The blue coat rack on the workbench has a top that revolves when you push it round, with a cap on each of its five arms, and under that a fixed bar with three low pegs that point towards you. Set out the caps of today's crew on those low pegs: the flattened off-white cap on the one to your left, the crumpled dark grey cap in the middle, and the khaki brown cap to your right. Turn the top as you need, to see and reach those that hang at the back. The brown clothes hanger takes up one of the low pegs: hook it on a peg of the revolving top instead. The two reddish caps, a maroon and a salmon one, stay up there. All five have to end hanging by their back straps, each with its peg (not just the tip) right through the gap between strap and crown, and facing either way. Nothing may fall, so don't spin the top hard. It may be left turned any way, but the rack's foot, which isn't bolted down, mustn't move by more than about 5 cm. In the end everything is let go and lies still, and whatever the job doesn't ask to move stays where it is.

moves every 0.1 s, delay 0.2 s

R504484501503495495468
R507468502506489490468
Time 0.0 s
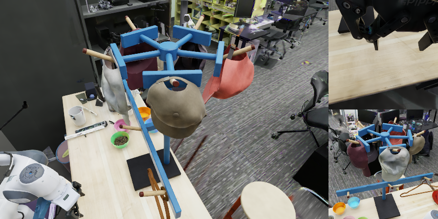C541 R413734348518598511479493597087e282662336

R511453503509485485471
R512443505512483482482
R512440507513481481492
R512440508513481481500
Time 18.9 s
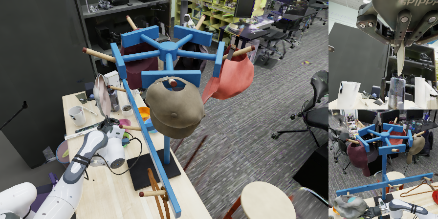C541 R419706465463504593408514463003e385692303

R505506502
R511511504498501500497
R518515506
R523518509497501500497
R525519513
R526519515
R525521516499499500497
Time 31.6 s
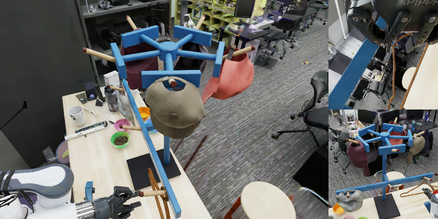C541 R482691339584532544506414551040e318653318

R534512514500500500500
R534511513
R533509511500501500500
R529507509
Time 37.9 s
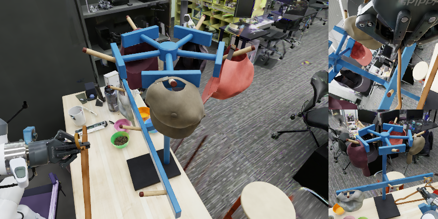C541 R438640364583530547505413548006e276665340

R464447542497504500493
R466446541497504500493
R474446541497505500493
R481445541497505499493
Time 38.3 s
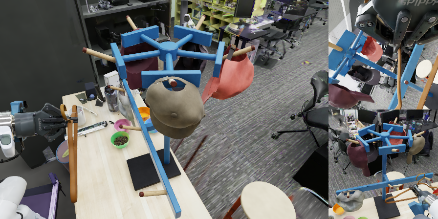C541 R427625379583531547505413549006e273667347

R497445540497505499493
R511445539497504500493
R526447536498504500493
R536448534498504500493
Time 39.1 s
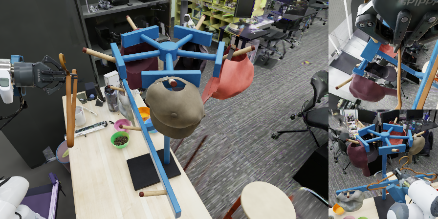C541 R427599403584531544505414550006e286659357

R507480504499503499493
R499486501499503498493
R495490501498503498493
R495494501498502499493
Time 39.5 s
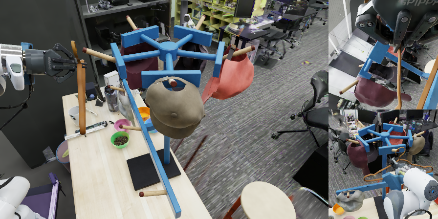C541 R436591409584532544506414550006e298653359

R497498500
hold
R501501498
R501502499
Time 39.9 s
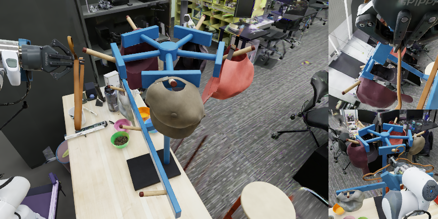C541 R434588409585532543506414551006e298653360

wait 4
R507505502
R515509504500499499493
R522512506
R527512506500498498493
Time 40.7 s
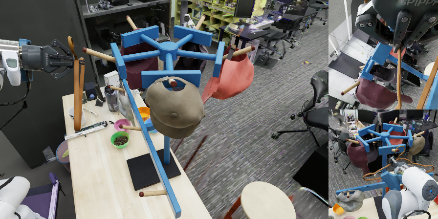C541 R435589409585532542507415552006e299653360

R529512507500499497493
R530512508499499496494
R530513510499499496493
R530513510499499496493
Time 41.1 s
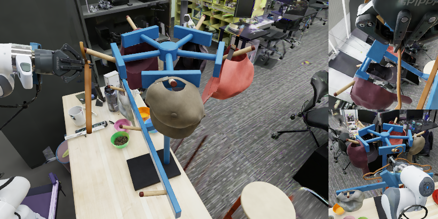C541 R442594411584534543508415551006e302652360

R530514509499500497493
R529513508500500497494
R522508506500500496493
R518507505500500496494
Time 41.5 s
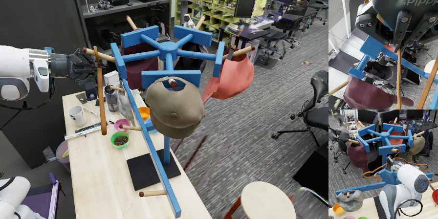C541 R450599414584534543508415552006e306651360

R515506505499500496493
R513507504499500496494
R511505503499500496493
R509505502499500497494
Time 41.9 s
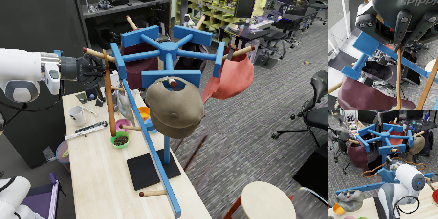C541 R455602416584533543507414551006e309650360

R508505502499500497494
R508505502499500496494
R509505502499500496494
R509506502499500496494
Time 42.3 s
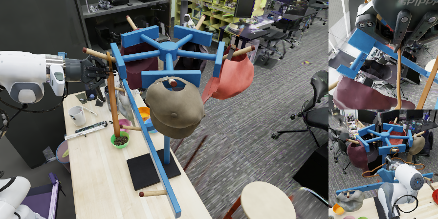C541 R457604417584534543508415551006e310650360

R507504501499500497494
R505501501499500497494
R503499500499500496494
R502498500500500496494
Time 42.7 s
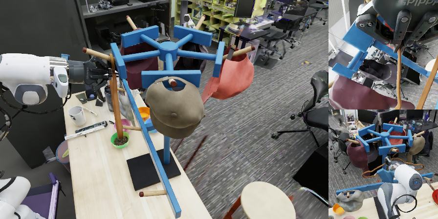C541 R459606417584534543508415552006e311649360

R502498500500500496494
R502499501499500497494
hold
hold
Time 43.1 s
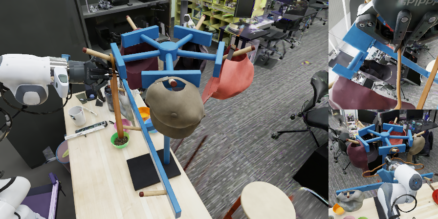C541 R460606417584532543507415552006e311649360

hold
hold
hold
hold
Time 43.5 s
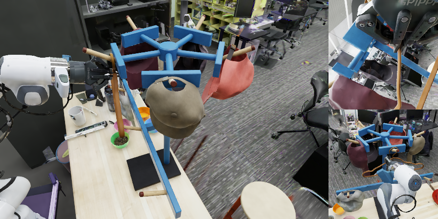C541 R460606418585531543505415552006e311649361

R498499504501501500494
R497498509501503500494
R497499515501506500494
R497499518501510500494
R498498519501512500494
R498496518501513501494
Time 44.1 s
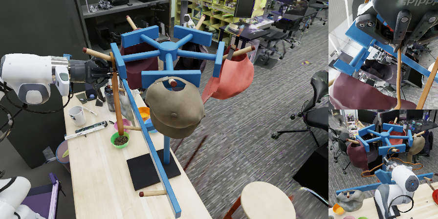C541 R460606421586531541506415552006e311650362

R498496520502513501494
R498496521502512501494
R499496520502512502494
R499496518501511502494
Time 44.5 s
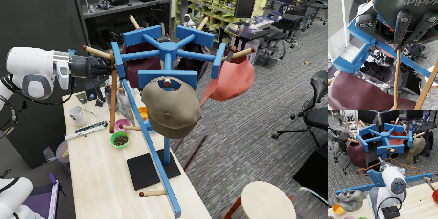C541 R460606426591530530511415551006e311651369

R498497513501509503494
R498496511501507503494
R498496509501507503494
R498496509502507503494
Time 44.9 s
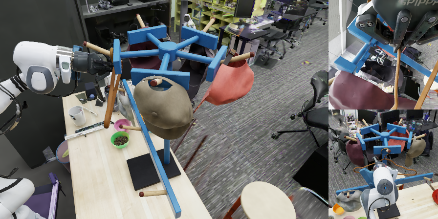C541 R460606431593529521515415550006e312653375

R498496509502506502494
R499498507501506502494
R499500504501505502494
R499500502501504503494
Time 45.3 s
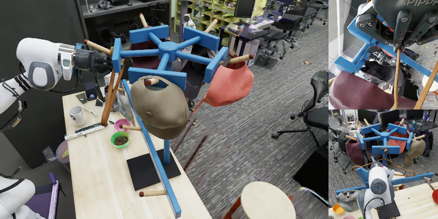C541 R461606433594529517518415549006e313654379

R498500501501503503494
R498500500502503503494
R498500500502502503494
R498500500502502503494
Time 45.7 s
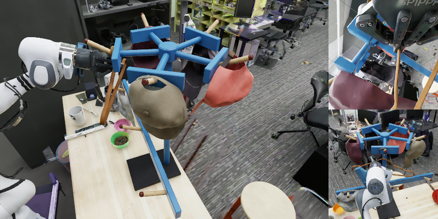C541 R461606434595529515518415549006e314655380

R498500500501502503494
R498500500501502502494
hold
hold
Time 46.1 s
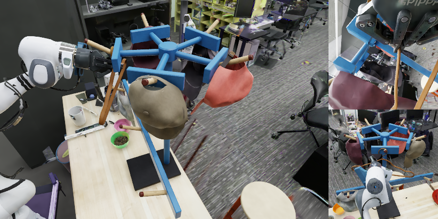C541 R461607434594530514520415548006e314655380

hold
hold
hold
hold
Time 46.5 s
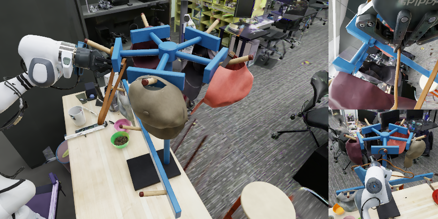C541 R461607434594531513522415547006e314655381

R500498503500501500494
R501498507500503500494
R502498509500504500494
R502497511500505500494
R502498509500504499494
R502497508499504499494
